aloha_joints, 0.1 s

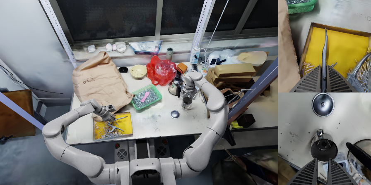R joints 28 -45 -140 -67 5 18 60, 617 -426 148, 14 -19 -97, 81 58 0, 25. L joints -16 65 123 -106 -48 35 -39, 495 218 70, 10 -33 -94, -96 -28 0, 11. Camera -136 13 1378, 56 -1 -83, -7 -100 -3
[-0.287, 1.133, 2.153, -1.847, -0.836, 0.606, -0.674, 0.09, 0.485, -0.789, -2.436, -1.173, 0.094, 0.307, 1.055, 0.21]

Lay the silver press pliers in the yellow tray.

[-0.264, 1.130, 2.156, -1.828, -0.830, 0.583, -0.668, 0.00, 0.485, -0.789, -2.436, -1.173, 0.094, 0.307, 1.055, 0.20]
